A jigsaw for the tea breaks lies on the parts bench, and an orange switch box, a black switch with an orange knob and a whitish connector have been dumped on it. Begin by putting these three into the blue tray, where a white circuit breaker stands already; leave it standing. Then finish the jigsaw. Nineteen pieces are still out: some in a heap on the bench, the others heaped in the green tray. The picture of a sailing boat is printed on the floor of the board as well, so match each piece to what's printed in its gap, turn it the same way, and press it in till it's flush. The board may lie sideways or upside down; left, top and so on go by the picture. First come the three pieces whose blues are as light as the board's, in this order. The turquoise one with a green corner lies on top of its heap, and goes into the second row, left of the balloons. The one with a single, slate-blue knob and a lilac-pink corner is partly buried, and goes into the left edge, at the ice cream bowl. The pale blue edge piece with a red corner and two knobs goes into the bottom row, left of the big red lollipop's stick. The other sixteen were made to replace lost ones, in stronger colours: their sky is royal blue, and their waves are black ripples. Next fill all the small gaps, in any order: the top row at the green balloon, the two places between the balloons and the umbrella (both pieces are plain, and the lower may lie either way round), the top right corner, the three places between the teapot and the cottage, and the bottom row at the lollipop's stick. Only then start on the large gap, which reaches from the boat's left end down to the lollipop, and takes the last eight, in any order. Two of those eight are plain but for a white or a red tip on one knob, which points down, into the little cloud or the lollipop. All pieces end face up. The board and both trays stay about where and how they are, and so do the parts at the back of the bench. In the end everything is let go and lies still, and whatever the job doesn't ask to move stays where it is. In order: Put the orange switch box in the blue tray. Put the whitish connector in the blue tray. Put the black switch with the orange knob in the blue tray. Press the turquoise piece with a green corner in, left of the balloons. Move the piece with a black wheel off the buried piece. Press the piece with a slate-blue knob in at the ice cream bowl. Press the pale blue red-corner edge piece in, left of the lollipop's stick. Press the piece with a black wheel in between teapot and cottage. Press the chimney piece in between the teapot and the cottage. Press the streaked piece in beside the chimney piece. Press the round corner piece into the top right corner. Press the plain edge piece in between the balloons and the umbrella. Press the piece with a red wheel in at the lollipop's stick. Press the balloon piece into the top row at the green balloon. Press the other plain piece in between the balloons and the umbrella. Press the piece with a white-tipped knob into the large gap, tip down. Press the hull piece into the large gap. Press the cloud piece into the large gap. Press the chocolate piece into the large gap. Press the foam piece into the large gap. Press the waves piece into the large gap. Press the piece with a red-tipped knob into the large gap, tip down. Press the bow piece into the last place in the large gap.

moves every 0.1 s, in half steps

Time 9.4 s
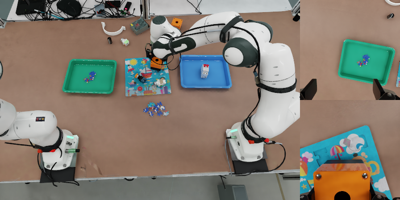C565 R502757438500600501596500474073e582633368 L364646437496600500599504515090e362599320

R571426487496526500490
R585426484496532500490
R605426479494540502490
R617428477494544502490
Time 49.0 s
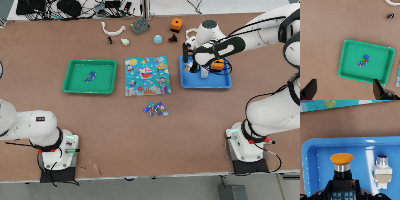C565 R560747415500600498503502600039e613604345 L364646437496600500599504515090e362599320

R522562493
R518566493
R514566493
R512558491
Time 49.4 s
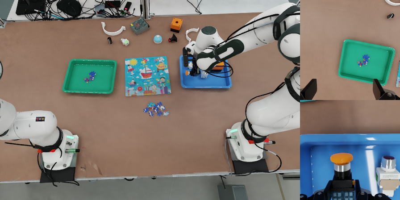C565 R561757415500600498501502600039e614607353 L364646437496600500599504515090e362599320

R510548492
R508530494
R508518498
R506510500
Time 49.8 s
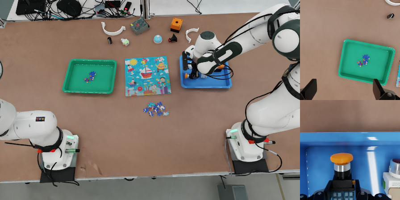C565 R561764414500600497501503600039e613610358 L364646437496600500599504515090e362599320

R508506500506502500490
R508506500
R508506498
R510504498
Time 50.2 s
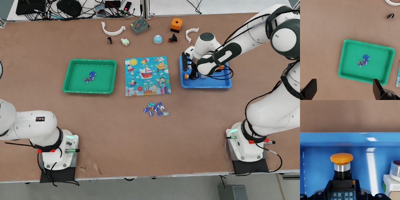C565 R561766415500600498501502600039e613611360 L364646437496600500599504515090e362599320

R510504498
R510504496
R510504496
R510504496
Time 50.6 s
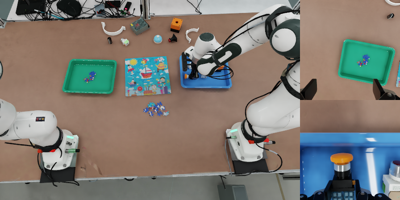C565 R561766415500600499501501600039e613611360 L364646437496600500599504515090e362599320

R510504496
R510504496
R510504494
R510504492
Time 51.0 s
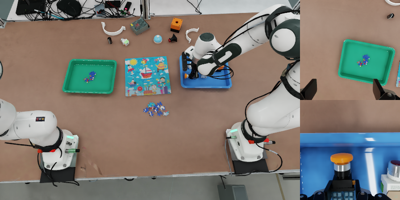C565 R561766416500600500502500600039e613612360 L364646437496600500599504515090e362599320

R510504490
R510504490
R511504488
R511502488
R511502488
R511502488
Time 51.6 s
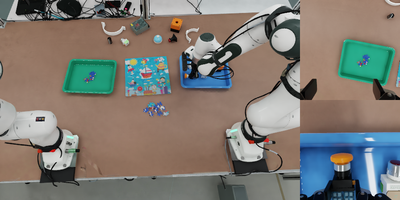C565 R561766416499600500502500600039e613612360 L364646437496600500599504515090e362599320

R511502488500502498516
R511502488500502498516
R511500488500502498516
R508496490500500500508
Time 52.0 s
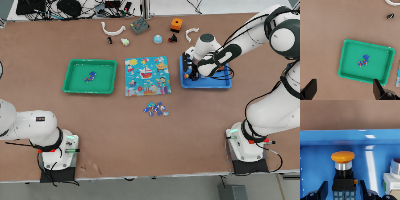C565 R562767415500600499503501600055e612612360 L364646437496600500599504515090e362599320

R504482496
R500470500
R500452502
R500434502
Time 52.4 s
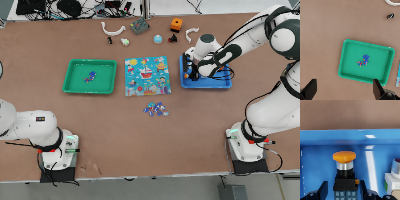C565 R562766415500600500503500600055e613611359 L364646437496600500599504515090e362599320

R502416500
R508406496
R510404490
R513406487
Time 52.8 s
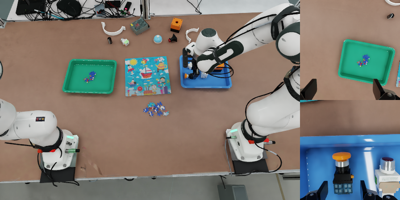C565 R561757416499600501504499600055e613607353 L364646437496600500599504515090e362599320

R507420476
R499432468
R486450455
R474462445
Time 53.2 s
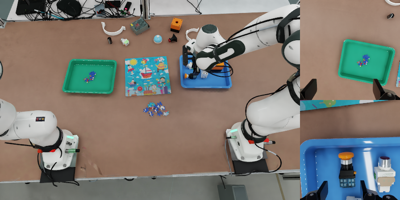C565 R559750414499600501503499600055e613604345 L364646437496600500599504515090e362599320

R457474428496498498480
R444480415496500498480
R428484401496502498481
R417486390
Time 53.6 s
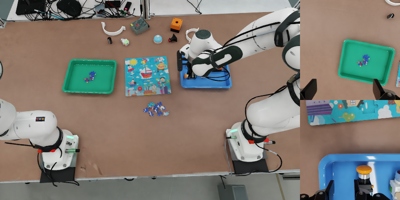C565 R549750403500600500502500600035e610603342 L364646437496600500599504515090e362599320

R409484382
R405484380
R403482380
R403482382
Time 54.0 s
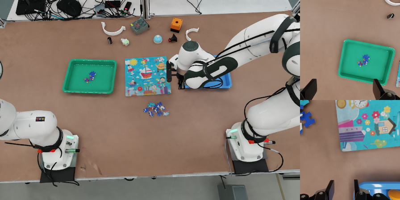C565 R534750385500600499502501600035e606603339 L364646437496600500599504515090e362599320

R405482388
R406480396
R410480410
R415482418
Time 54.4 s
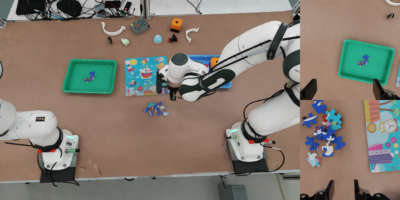C565 R520748368499600501503499600035e602603337 L364646437496600500599504515090e362599320

R427488433
R436494443
R450500458
R461504470
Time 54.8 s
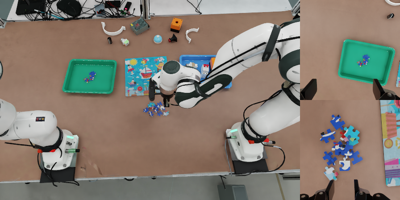C565 R511748359499600500503500600035e599605338 L364646437496600500599504515090e362599320

R475506483
R482508493
R488508499
R490506502
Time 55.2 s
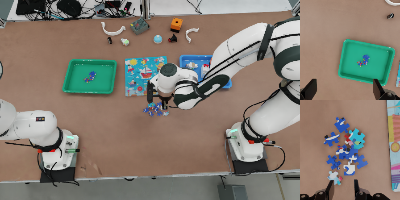C565 R510751357499600499503501600035e597606341 L364646437496600500599504515090e362599320

R490500502
R490494502
R490490504
R490488504
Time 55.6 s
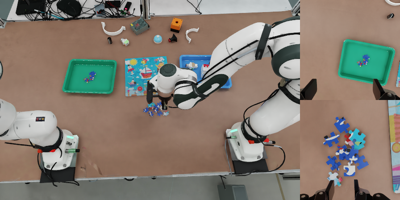C565 R509752357500600499503501600035e596607342 L364646437496600500599504515090e362599320

R492490504
R498494500
hold
hold
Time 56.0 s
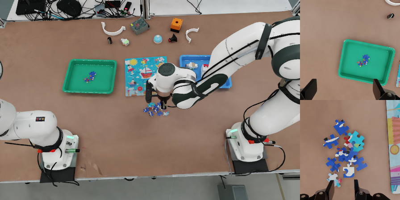C565 R509751358500600499503501600035e596607342 L364646437496600500599504515090e362599320

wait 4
R500496500
R500492500
R500486500
R498482500500502500500
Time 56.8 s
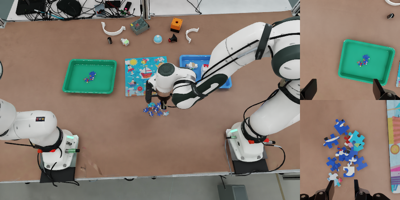C565 R508750357501600499503501600035e596607342 L364646437496600500599504515090e362599320

R492478504500510500500
R488476505500516502500
R478480509500526502515
R470486511500536500515
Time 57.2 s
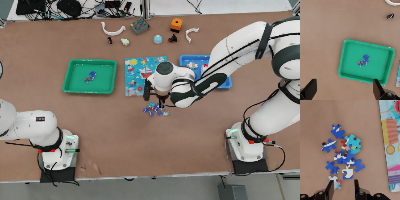C565 R506748359500600500511500599043e595607342 L364646437496600500599504515090e362599320

R459498512500546500514
R449512516498550500500
R441532517498554500500
R439546519496554500500
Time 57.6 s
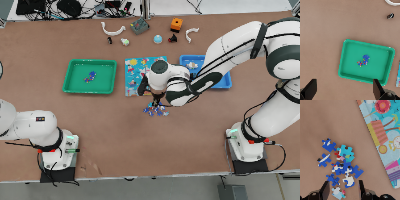C565 R500748361500600501537499593050e592610343 L364646437496600500599504515090e362599320

R441558519496552500500
R443564518496548500500
R453564516498538500500
R459562514498530502500
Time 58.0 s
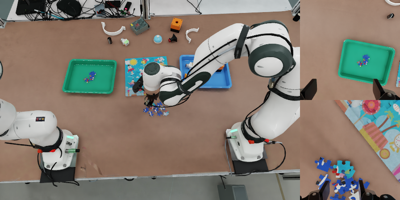C565 R493757363501600500558499581050e584616349 L364646437496600500599504515090e362599320

R470556511500520502500
R476550509500512504500
R482540507500506504500
R486532505
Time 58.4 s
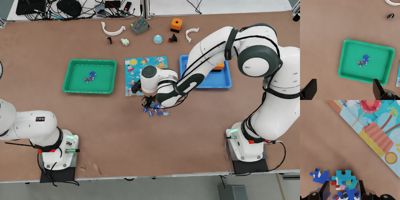C565 R491764363502600499564499577050e579621352 L364646437496600500599504515090e362599320

R488520505
R488510505
R490504504
R490500504
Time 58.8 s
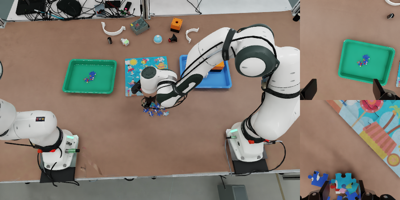C565 R491766363502600499564499577050e578623352 L364646437496600500599504515090e362599320

R490500504
R492500504
R494502504
R498502504
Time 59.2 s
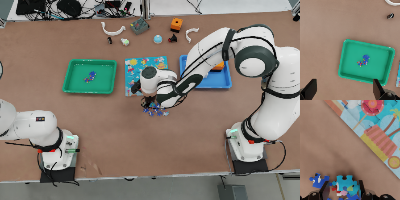C565 R490766364501600500564500577050e578623352 L364646437496600500599504515090e362599320

R500502502
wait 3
R500502498
R500502498
R500504498
R498506500
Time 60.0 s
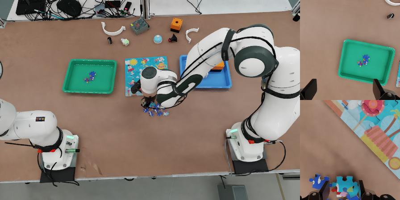C565 R490766364500600500564500577050e578623352 L364646437496600500599504515090e362599320

R498506500
R498508502
R498506502
R496506502
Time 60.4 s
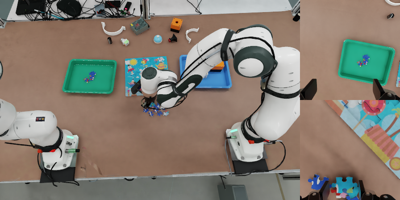C565 R490768364500600499564500577050e577623353 L364646437496600500599504515090e362599320

R498506502
R498506502
R498506502
R498506500
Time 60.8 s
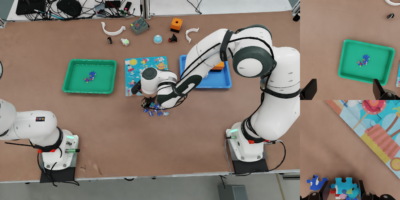C565 R490768364500600499564500577050e577624353 L364646437496600500599504515090e362599320

R498504500
hold
hold
hold
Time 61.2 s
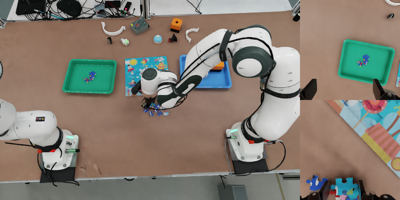C565 R490769364500600500564500577050e577624353 L364646437496600500599504515090e362599320

hold
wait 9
R500500500500498500482
R500500500500498500482
R500498500500498500483
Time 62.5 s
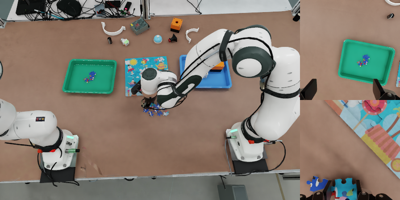C565 R490769364500600500564500577041e577624353 L364646437496600500599504515090e362599320

R500496500500500500492
R500490502500498500492
R500484502500498500492
R500474510
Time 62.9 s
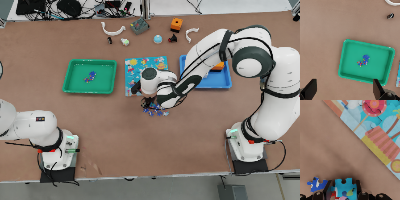C565 R489768364500600500564500577041e577624353 L364646437496600500599504515090e362599320

R499466516500494498490
R499458532500490498490
R500452544498484498490
R499450562498478498490
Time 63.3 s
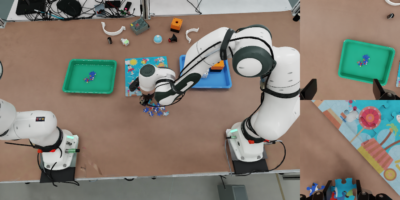C565 R487765369499600502561499579041e577624354 L364646437496600500599504515090e362599320

R497452576496476498490
R492458592494472498490
R486464601494468498490
R475476611492464500490
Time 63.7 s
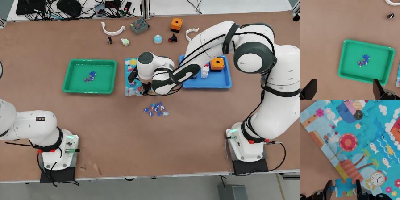C565 R486759385500600504550496587041e580625357 L364646437496600500599504515090e362599320

R469488617490460500490
R463500624488458499490
R458506630488458499490
R456512632488458501490
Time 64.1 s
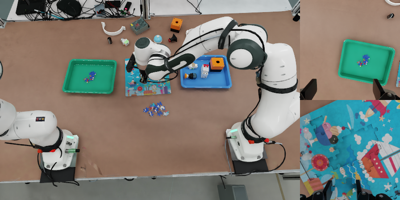C565 R483757403501600504534496594041e579631364 L364646437496600500599504515090e362599320

R454516632490458502490
R454520626490458502490
R457522622492460502490
R459522612494464502490
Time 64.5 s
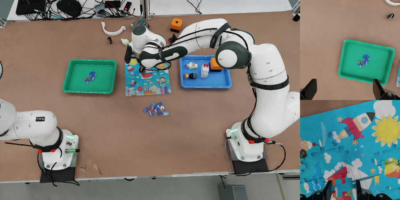C565 R478760426501600502513498599041e575647372 L364646437496600500599504515090e362599320

R461524602494466502490
R464522583494472502490
R467520569496474502490
R470518551496480502490
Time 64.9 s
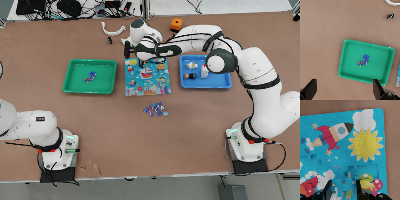C565 R475764438501600501500499600041e570662375 L364646437496600500599504515090e362599320

R476514539496484502490
R483508525498488502490
R487504517498490502490
R492498510498492502490
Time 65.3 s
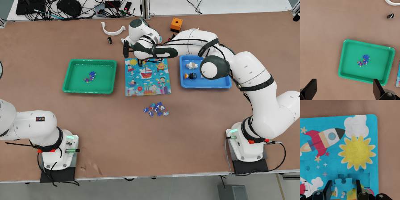C565 R473767442501600501497499600041e567671374 L364646437496600500599504515090e362599320

R496494506496492502490
R498490504496492502490
R500490502496492500490
R500492500496494500490
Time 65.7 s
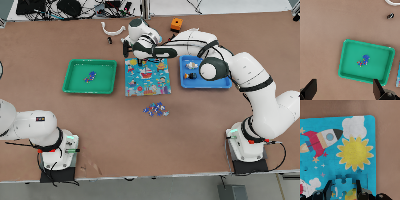C565 R472766443501600501497499600041e567673373 L364646437496600500599504515090e362599320

R498492498496494502490
R496496498496494502490
R498498496
R498498494
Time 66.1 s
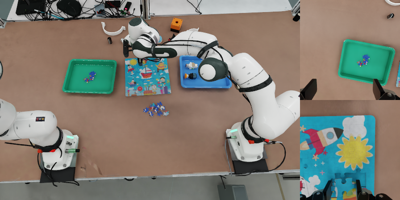C565 R473766444502600501494499600041e566674373 L364646437496600500599504515090e362599320

R496500494
R496500492
R496498494
R498498494
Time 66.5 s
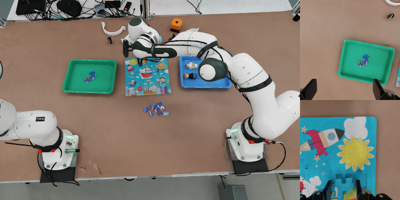C565 R472766443501600500493500600041e566674373 L364646437496600500599504515090e362599320

R498498496
hold
hold
hold
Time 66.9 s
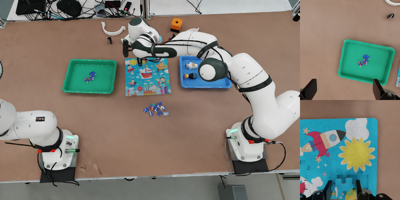C565 R472766443500600499494501600041e566674373 L364646437496600500599504515090e362599320

hold
R502504500500502500490
R502506500500506500490
R500510500500506500490
R500512500502508500490
R500514500502508500490
R498512502502508500490
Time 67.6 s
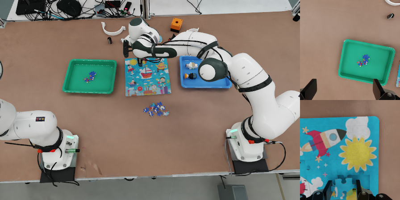C565 R472766442500600499494501600041e566674373 L364646437496600500599504515090e362599320

R498510502502508500490
R496510504502508500490
R496508504504508500490
R496506504504508500490e498502498
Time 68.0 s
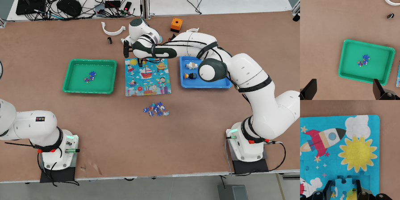C565 R473768442500600498495502600041e566675373 L364646437496600500599504515090e362599320

R496504502504508500490
R496502504504508500490
R496502504504506500490
R496502504504506500490
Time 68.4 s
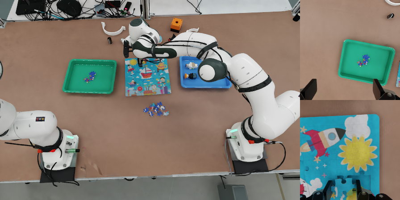C565 R473768442501600498496502600041e566675373 L364646437496600500599504515090e362599320

R496502504504506500490
R496502502
R498502502
hold
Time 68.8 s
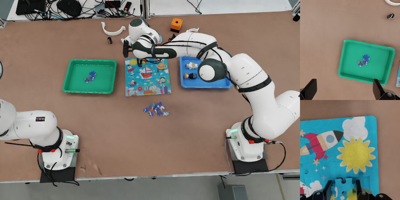C565 R472768442500600499499501600041e566675373 L364646437496600500599504515090e362599320

hold
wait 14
R502500502
hold
hold
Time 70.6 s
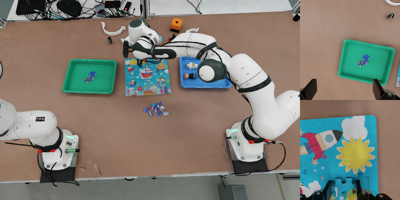C565 R472768443500600500498500600041e566675373 L364646437496600500599504515090e362599320

hold
hold
hold
hold
hold
hold
hold
R498500500
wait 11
R496502498
